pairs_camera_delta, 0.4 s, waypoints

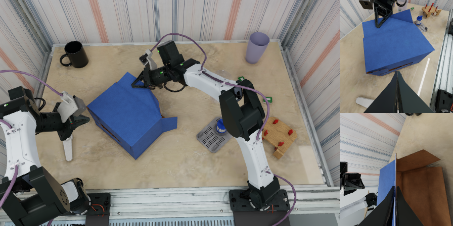R -130 -102 950, -89 27 36, 39 6 92, 5. L -271 23 828, 66 -3 75, 51 75 -43, 0. Camera 936, -1 -50 -87

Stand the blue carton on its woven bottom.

R: position x=-29 y=+19 z=-91 rotation rx=+22.7 ry=+12.1 rz=-17.0 grip=-5 | L: position x=+0 y=+0 z=+0 rotation rx=+0.0 ry=-0.1 rz=+0.0
